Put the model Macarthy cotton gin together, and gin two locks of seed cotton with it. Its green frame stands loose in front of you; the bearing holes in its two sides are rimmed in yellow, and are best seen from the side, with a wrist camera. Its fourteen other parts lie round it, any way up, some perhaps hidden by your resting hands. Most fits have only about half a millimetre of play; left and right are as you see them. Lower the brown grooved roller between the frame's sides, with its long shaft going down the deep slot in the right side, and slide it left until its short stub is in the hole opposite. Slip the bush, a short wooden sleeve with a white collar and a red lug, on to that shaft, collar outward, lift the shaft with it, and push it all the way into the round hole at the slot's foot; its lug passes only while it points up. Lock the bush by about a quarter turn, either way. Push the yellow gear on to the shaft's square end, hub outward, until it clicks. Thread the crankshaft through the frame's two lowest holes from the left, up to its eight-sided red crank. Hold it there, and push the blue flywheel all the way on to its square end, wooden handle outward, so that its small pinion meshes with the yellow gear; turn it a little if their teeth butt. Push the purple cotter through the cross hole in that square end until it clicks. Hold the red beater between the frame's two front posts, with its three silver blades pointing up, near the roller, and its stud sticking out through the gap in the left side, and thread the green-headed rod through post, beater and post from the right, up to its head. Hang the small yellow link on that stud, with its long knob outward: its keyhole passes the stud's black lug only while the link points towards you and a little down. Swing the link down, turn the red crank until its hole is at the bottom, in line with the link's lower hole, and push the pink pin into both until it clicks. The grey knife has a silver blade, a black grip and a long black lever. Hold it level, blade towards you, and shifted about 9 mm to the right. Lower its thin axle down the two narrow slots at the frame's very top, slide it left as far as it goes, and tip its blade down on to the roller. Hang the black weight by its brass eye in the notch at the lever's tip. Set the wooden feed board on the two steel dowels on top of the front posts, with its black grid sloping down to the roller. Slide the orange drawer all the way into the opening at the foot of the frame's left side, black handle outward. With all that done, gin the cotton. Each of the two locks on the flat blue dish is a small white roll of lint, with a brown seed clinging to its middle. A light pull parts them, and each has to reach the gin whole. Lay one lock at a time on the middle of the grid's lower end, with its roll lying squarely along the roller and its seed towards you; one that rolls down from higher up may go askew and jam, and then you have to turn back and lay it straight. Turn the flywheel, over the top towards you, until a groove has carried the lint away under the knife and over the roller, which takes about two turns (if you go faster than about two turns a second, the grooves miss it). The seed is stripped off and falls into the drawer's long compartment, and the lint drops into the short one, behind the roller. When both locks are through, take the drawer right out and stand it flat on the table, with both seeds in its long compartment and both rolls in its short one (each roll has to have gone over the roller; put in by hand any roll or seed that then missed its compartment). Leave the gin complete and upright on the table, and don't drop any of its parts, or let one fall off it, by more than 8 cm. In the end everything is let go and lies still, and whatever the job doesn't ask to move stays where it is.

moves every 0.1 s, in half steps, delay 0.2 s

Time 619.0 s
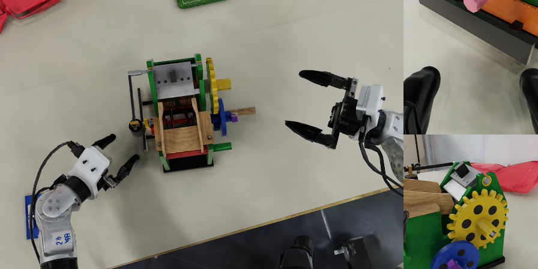C576 R531658308405490528529501596081e586643256 L458703297557545569572514432049e446674222

L449494469490520537500
L449492469489520538500
L448490471489518538500
L448488471488516540500
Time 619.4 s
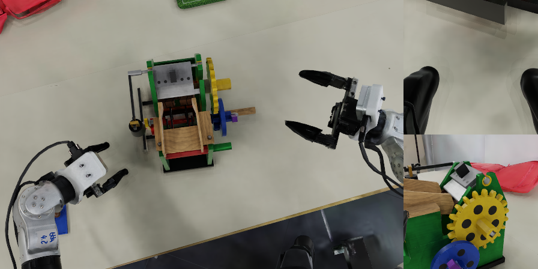C576 R531658308405490528529501596081e586643256 L454702291558561554553521418049e443668222

L452486472488514540500
L454484472488512542500
L451484474488510542500
L452484472485508544500
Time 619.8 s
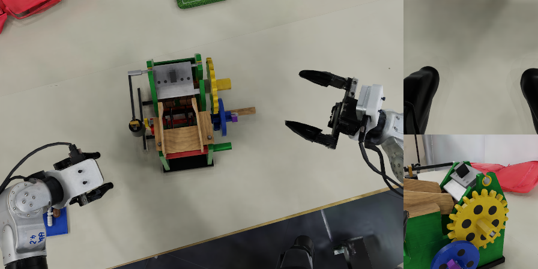C576 R531658308405490528529501596081e586643256 L449700285550577539535524409049e440662222

L452484472485508544500
L452486470483506543500
L450486471483502543500
L451486469483498543500
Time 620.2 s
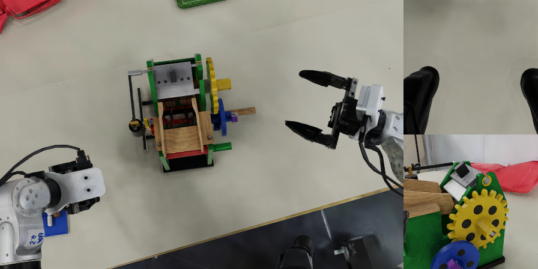C576 R531658308405490528529501596081e586643256 L445699279535590526520520404049e438658221

L449486469482496543500
L451484469484494541500
L453482476487492538500e493460496
L456482479491490531500e495460495
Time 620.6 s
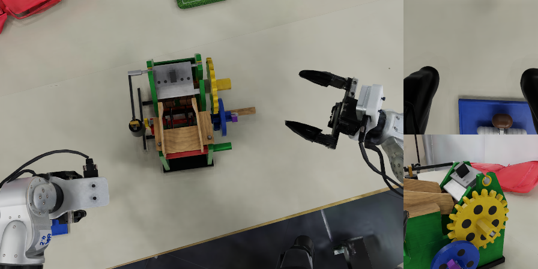C576 R531658308405490528529501596081e586643256 L440698272514598512510510401049e437653220

L463488490496488520500
L472496490498488514500
L468488495500488515500
L466482496501490519500
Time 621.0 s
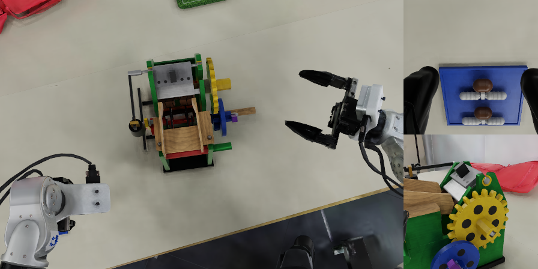C576 R531658308405490528529501596081e586643256 L437696268499600503509503400049e436648220

L464482496501490519500e499474498
L464482494501490519500e499470498
L467486493499488516500
L476494495502490509500
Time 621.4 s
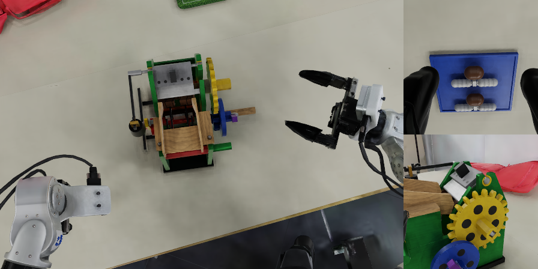C576 R531658308405490528529501596081e586643256 L435695266490599499509500400049e436647221

L478492504507490506500
L479490509509490505500
L477490508509490505500
L479488509509490505500
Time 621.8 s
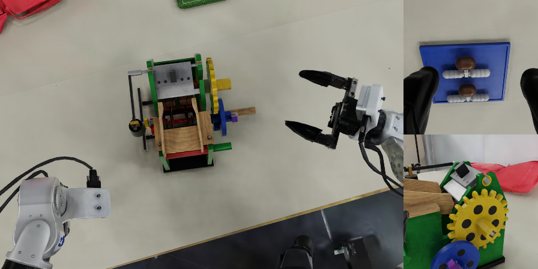C576 R531658308405490528529501596081e586643256 L434695265487599496510497401049e436645221

L483490508507494504500
L488494507505496504500
L493496504
L496498501
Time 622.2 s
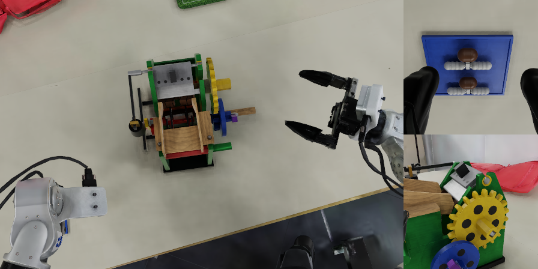C576 R531658308405490528529501596081e586643256 L432694265485599498513500401049e436644220

hold
hold
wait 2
L486524504500498500487
L477542508500498500487
